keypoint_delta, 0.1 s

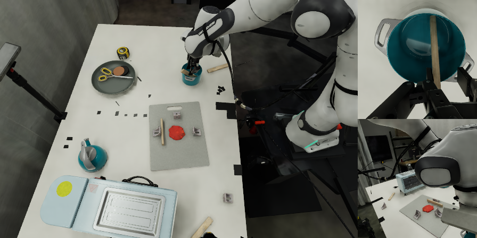R 59 820 741, -19 98 -2, 25 3 -97, 39. Camera 930, 0 88 48, 100 0 0

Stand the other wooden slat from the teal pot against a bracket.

R490510506492499504496500496
